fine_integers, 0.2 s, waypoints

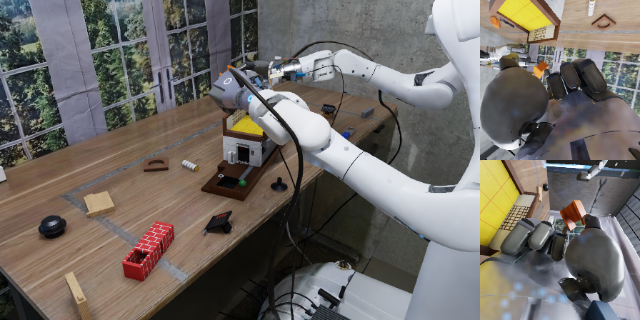R 562 28 258, -4 99 10, -73 -10 67, 39, tips -72 -135 230, -70 -187 231, -38 -144 129, -10 -143 128, 2 -156 117. L 466 115 243, 32 -70 -64, 95 27 18, 61, tips -72 128 225, -71 202 225, -30 148 125, -9 148 127, 6 160 114. Camera -58 863 550, 51 -71 -48, -81 -58 0
56172,2835,25756,-7581,16312,18313,3935,-7192,-13550,23023,-7028,-18688,23051,-3827,-14365,12868,-1046,-14323,12835,170,-15599,11701,46637,11493,24290,14681,17823,-4779,6140,-7246,12781,22452,-7139,20155,22470,-3027,14838,12455,-904,14819,12703,645,15989,11370

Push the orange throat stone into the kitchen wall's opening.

55664,3577,25081,-8975,16633,17953,2415,-7195,-13543,23024,-7028,-18689,23051,-3831,-14371,12860,-1046,-14324,12835,170,-15600,11701,45222,14138,21089,14599,17481,-5631,6795,-7296,12676,22449,-7248,20387,22460,-3027,14838,12455,-903,14818,12707,643,15993,11367
